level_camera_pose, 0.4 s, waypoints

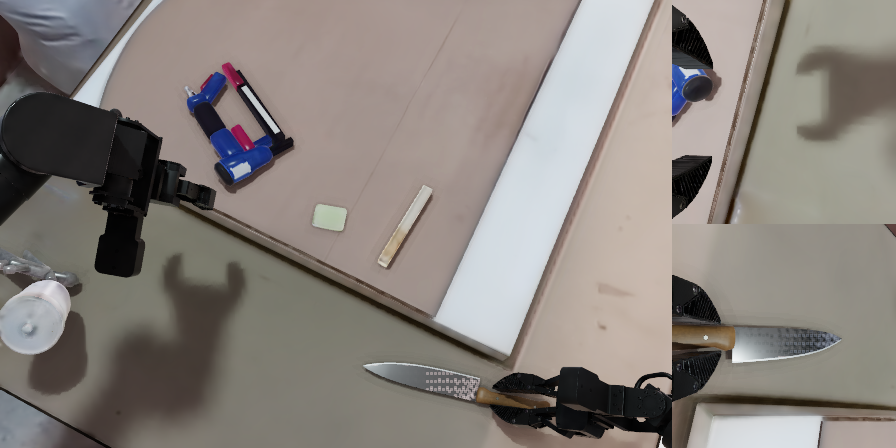R 263 1016 109, -67 72 15, 23 1 97, 24. L -242 860 391, 2 96 27, -98 -3 17, 77. Camera 1042, 0 93 37, 100 0 0
R566754277433572515523501597024 L440715348502596527402497517077

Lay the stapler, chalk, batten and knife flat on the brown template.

R566739278432572515521500598009
